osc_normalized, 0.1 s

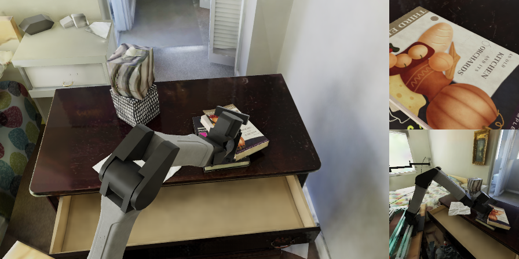R 522 -115 56, 78 1 -62, -1 -100 -3, 7. Camera -102 -276 860, 62 26 -74, 39 -92 0

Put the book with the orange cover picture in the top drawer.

[0.007, -0.017, 0.001, -0.001, -0.003, -0.007, 0.78]
